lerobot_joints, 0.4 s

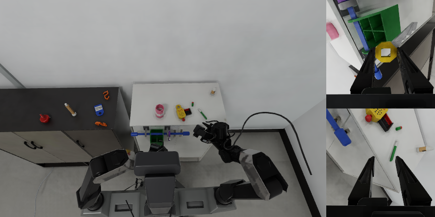R joints 16 83 -25 -26 1 -51, 313 -237 103, 78 26 -57, 62 -49 61, 36. L joints -68 117 -52 -5 38 51, 241 19 5, 68 -11 -72, -68 27 -68, 33. Camera -81 -7 958, 52 -3 -86, -4 -100 1
{"right_j1.pos": 16.2, "right_j2.pos": 82.6, "right_j3.pos": -24.6, "right_j4.pos": -26.0, "right_j5.pos": 0.7, "right_j6.pos": -51.1, "right_grip.pos": 34, "left_j1.pos": -67.7, "left_j2.pos": 117.4, "left_j3.pos": -51.9, "left_j4.pos": -5.1, "left_j5.pos": 38.1, "left_j6.pos": 51.2, "left_grip.pos": 31}

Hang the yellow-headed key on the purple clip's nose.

{"right_j1.pos": 16.2, "right_j2.pos": 82.6, "right_j3.pos": -24.6, "right_j4.pos": -26.0, "right_j5.pos": 0.7, "right_j6.pos": -51.1, "right_grip.pos": 35, "left_j1.pos": -70.6, "left_j2.pos": 132.0, "left_j3.pos": -62.5, "left_j4.pos": -8.3, "left_j5.pos": 45.1, "left_j6.pos": 63.8, "left_grip.pos": 0}
